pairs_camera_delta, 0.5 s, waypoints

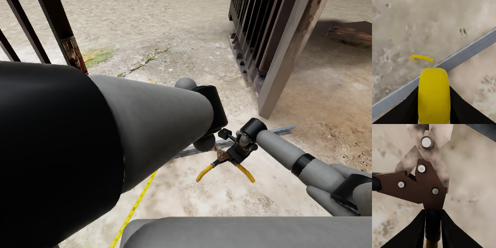R 201 150 777, -13 58 80, 75 -47 46, 18. L -89 98 787, 13 34 93, 95 21 -21, 30. Base. Camera 747, 0 -69 -72

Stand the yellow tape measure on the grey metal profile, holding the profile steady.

R: position x=-7 y=-7 z=-6 rotation rx=+1.1 ry=-0.1 rz=-0.2 grip=-6 | L: position x=+3 y=+0 z=-1 rotation rx=+0.1 ry=+2.8 rz=+2.0 grip=-30 | base forward=+0 left=+0 turn_left=+0.0
